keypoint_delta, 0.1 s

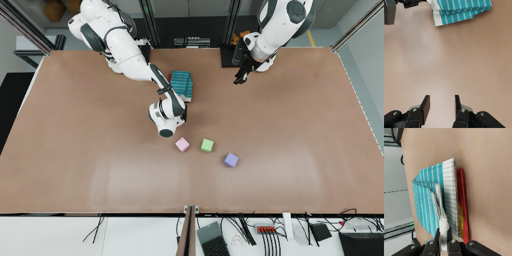R -133 884 516, 2 52 85, -8 85 -52, 12. L 223 645 492, -23 97 7, 30 0 96, 40. Camera 937, -1 94 33, 100 2 0

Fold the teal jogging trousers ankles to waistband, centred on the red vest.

R504490499503504496507486509 L500500500501500504499500496
